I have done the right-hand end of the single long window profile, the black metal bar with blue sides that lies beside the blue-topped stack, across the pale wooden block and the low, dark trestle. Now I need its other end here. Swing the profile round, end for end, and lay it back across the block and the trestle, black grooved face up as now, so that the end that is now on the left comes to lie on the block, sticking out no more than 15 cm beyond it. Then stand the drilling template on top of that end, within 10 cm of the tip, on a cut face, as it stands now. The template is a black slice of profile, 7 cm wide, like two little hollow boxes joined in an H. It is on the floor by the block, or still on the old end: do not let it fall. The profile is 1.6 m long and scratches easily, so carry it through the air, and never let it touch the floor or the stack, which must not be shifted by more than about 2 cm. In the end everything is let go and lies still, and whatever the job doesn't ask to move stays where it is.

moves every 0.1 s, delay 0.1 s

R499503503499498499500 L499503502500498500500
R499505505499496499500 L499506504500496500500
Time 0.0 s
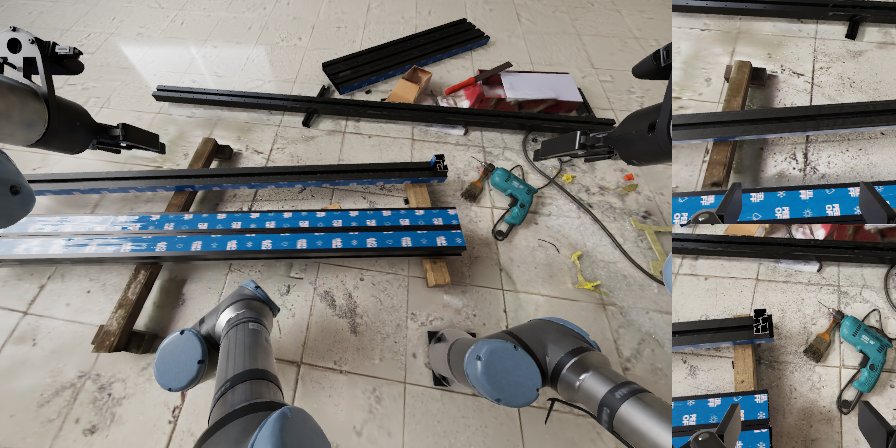C566 R603590320503588548600500494087 L406590330502588547600500495087

R497514513497489497500 L497515509500489500500
R495521520496483496500 L495522514500483500500
R493532530494474494500 L492534521501474501500
R491540538492467492500 L490543527501467501500
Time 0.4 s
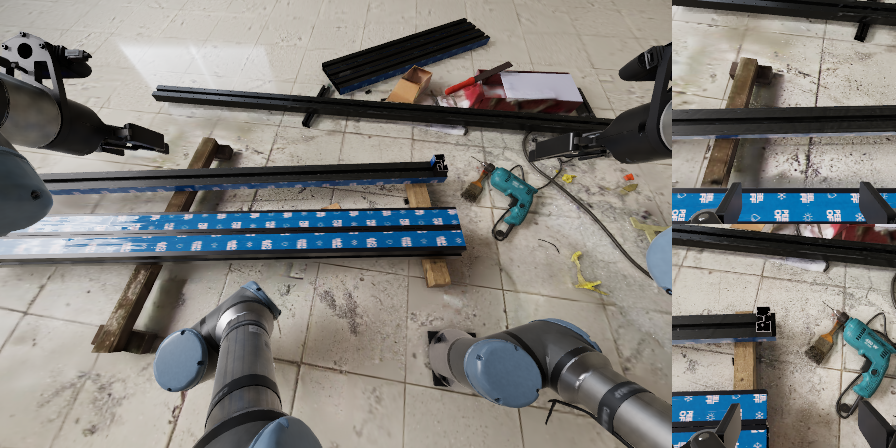C566 R602593322501589546600498502087 L405593331499588547600500503087

R490547544491462491500 L488551532502461501500
R490551548490459490500 L487556535502458501500
R489554550489457490500 L487559536502456501500
R489554551489456490500 L487560536502455501500
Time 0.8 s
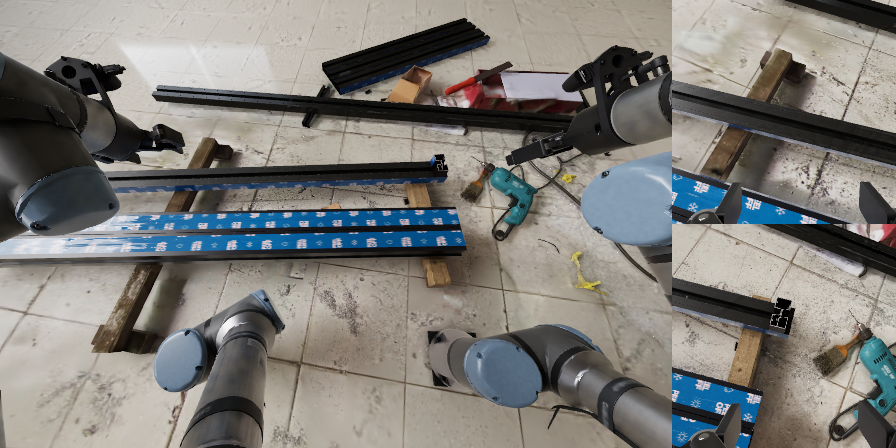C566 R600603332495592539595492531087 L402605338484588545595501532087

R489554552489455490500 L488561537502454502500
R489555552489455490500 L488561537502454502500
R489555553489455490500 L488562537502453502500
R489555553489455490500 L488562536502453502500
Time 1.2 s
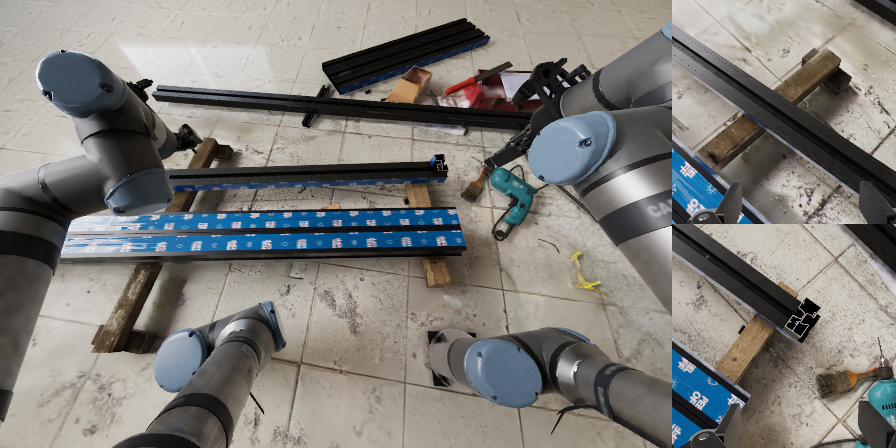C566 R597616344491596527576489564087 L399619347468588536576501565087

R489555553489455489500 L488562536502454502500
R489555552489454489500 L488560537502454502500
R489555552489455489500 L488560537502454502500
R490554551489455489500 L488559537502455502500
